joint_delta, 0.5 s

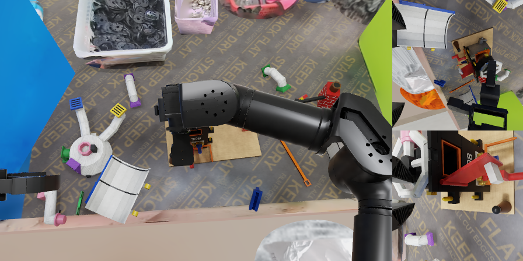R joints -96 -15 94 -84 33 -21 73, 543 54 166, 50 6 -87, -11 99 0, 28. L joints -83 103 -64 -112 147 76 5, 308 277 290, 25 -75 -61, -27 -66 70, 94. Camera 146 3 873, 42 0 -91, 0 -100 0

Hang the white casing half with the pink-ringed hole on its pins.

R481481480451471511540501 L500500500500500500500501
